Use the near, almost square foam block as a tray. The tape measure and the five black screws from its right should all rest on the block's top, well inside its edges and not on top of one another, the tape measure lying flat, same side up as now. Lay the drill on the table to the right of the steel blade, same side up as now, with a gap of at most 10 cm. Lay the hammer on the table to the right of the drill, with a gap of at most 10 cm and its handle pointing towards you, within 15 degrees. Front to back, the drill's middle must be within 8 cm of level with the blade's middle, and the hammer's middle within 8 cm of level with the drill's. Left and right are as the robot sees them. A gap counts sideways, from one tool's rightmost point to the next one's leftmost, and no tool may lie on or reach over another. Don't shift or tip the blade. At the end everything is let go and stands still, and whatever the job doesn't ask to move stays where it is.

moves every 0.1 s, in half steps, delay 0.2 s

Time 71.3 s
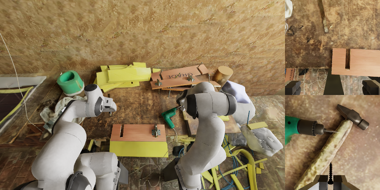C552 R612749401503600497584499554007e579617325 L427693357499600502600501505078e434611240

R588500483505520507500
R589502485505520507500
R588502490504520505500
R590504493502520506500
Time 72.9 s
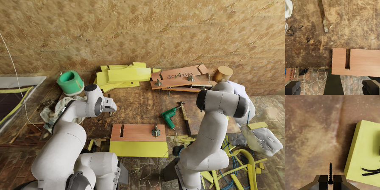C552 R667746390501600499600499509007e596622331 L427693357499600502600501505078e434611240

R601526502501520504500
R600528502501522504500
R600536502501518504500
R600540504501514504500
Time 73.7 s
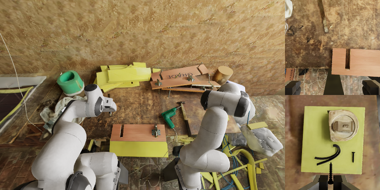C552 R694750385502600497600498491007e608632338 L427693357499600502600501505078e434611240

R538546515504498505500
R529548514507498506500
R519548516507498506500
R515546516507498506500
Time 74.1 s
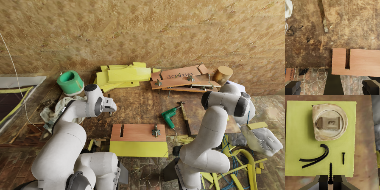C552 R699754384502600497600497491007e611637340 L427693357499600502600501505078e434611240

R514544514507498506500
R514542514506498504500
R512542515506498504500
R512540515508498503500
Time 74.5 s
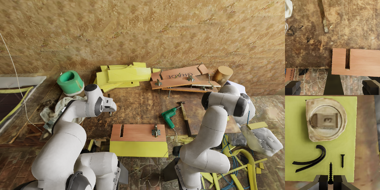C552 R699757384501600496600498491007e612639341 L427693357499600502600501505078e434611240

R507534512508498503500
R505528509508498503500
R507524508508498503500
R508522510508498503500
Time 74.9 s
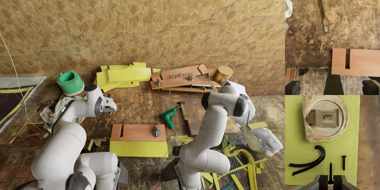C552 R699759384501600496600499491007e613640342 L427693357499600502600501505078e434611240

R508522510508498503500
R508522510508498503500
R506522510508498503500
R508520510507498502500
R509514507
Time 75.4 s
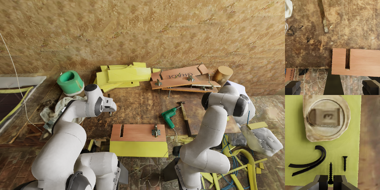C552 R699760385499600498600500491007e613641342 L427693357499600502600501505078e434611240

R507508506
R504502505
R500498504
R499496503
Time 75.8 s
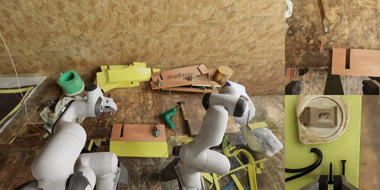C552 R700762386499600500600501492007e615642343 L427693357499600502600501505078e434611240

R497496499
R497496497
R497498497
R497498497
R497498497
R497498497
R497498497
R497498497500500500514
R497498497500500500509
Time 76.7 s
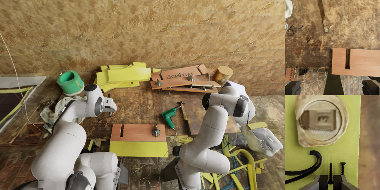C552 R700762386500600500600500492007e615643343 L427693357499600502600501505078e434611240

R497498497
R497498497
R497498497
R497498497
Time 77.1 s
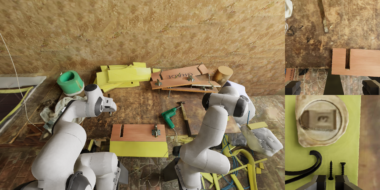C552 R700762386500600500600500492014e615642343 L427693357499600502600501505078e434611240

R497496499
R497496499
R492472501
R487446501
R465432503
R441428503
R416440505496496501500
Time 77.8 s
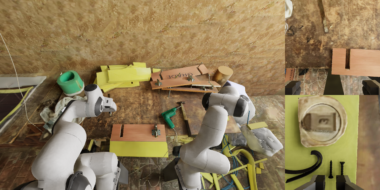C552 R700759387501600501600499492014e613640342 L427693357499600502600501505078e434611240

R403454503494494502500
R399468500493492503500
R403476499494490500500
R407480497493488498510
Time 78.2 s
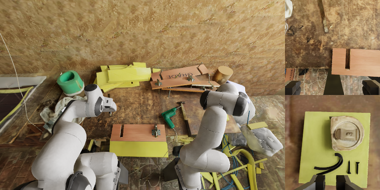C552 R687752389499600502600501496014e606633339 L427693357499600502600501505078e434611240

R409482499494488496510
R410484500495488498506
R408484501495488498500
R411486502495488498500
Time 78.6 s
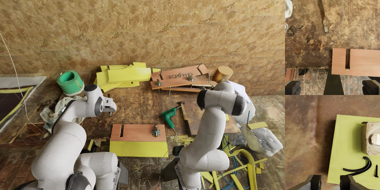C552 R673751391499600501600501502024e599627336 L427693357499600502600501505078e434611240

R411486502497488497500
R412486504497488497500
R410486505497486497500
R410486507497486497500
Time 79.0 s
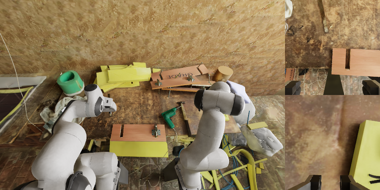C552 R659751392498600501600502509024e593624333 L427693357499600502600501505078e434611240

R409488509499486496500
R409488509499488496500
R409488509499488496500
R409488509497486497500
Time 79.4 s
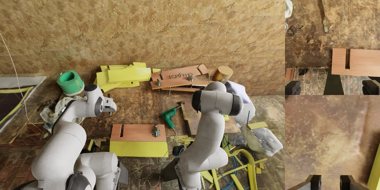C552 R645750394499600500599501517024e588621331 L427693357499600502600501505078e434611240

R410488511499486498500
R411488513499486498500
R411488513499486498500
R413486512499488496500
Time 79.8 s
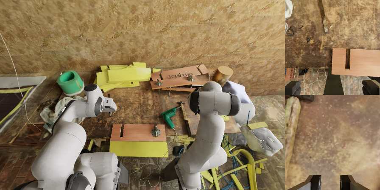C552 R631751396499600500597501524024e583619328 L427693357499600502600501504078e434611240

R411486513499488496500
R411488513499488496500
R411488513499486498500
R411488513501486497500
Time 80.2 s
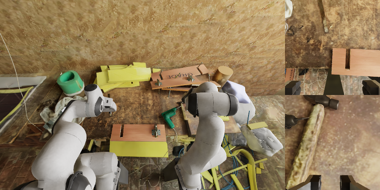C552 R616750398499600499595502532024e579617326 L427693357499600502600501504078e434611240

R413488514501486497500
R413488514500486496500
R411488515500486496500
R411488515500488496500
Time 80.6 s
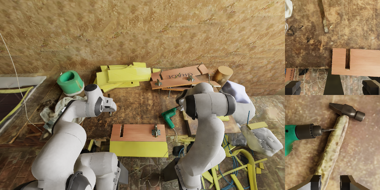C552 R602750400499600499592501539024e575617324 L427693357499600502600501504078e434611240

R411490515499488498500
R411490515499486498500
R412490517501486497500
R413488519500486496500
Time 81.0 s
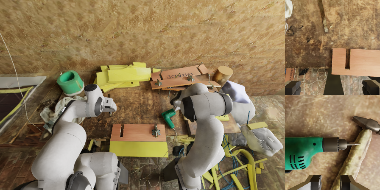C552 R589750401498600499589502545024e571616323 L427693357499600502600501504078e434611240

R412490523500488496500
R411492526500488496500
R413494529500488496500
R413498531500486496500
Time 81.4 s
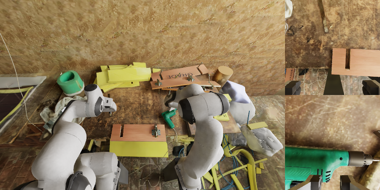C552 R575750402498600499586502551024e568616322 L427693357499600502600501504078e434611240

R413504531500486496500
R414510533498486494500
R414516533497486493500
R413524536497488493500
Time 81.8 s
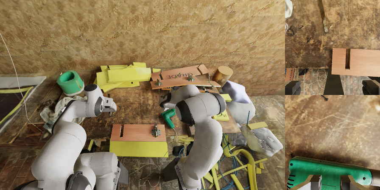C552 R560749403496600501581502558024e564617321 L427693357499600502600501504078e434611240

R413528536496488491500
R412532538496488491500
R412532538496486491500
R412534538497486493500
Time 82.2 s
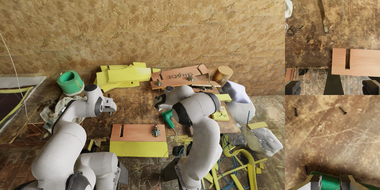C552 R548751405497600501578502563024e560619322 L427693357499600502600501504078e434611240

R412534538497486493500
R412536538497488493500
R412536538496488491500
R436530533496492491500
